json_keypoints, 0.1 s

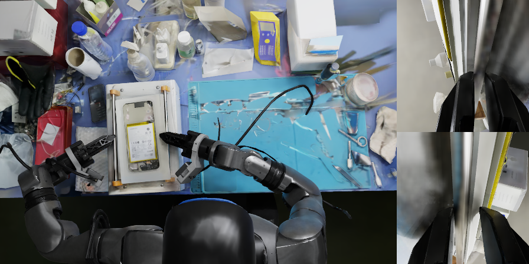R 218 125 113, 32 89 -32, 0 34 94, 18. L 219 261 112, 51 -80 -31, -2 35 -94, 8. Camera 145 -12 847, 11 8 -99, -3 -100 -8
{"right": {"points": [180.1, 18.2, 151.3, 218.4, 118.7, 94.8, 218.4, 131.5, 130.3]}, "left": {"points": [157.1, 357.1, 148.9, 218.3, 265.8, 98.7, 218.9, 256.1, 125.2]}}

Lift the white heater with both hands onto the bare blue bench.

{"right": {"points": [178.4, 20.1, 151.3, 215.8, 123.4, 102.1, 215.8, 130.4, 120.8]}, "left": {"points": [155.8, 358.5, 152.5, 216.3, 265.5, 105.6, 216.8, 258.5, 124.4]}}
